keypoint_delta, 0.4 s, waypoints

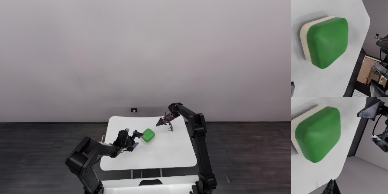R 107 828 492, -82 49 -30, -39 -85 -34, 0. L -32 839 380, 67 56 50, 41 -83 38, 87. Camera 953, 1 72 70, 100 -1 0

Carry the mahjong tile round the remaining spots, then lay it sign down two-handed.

R500501499499500498500500498 L500498500504496499500504497
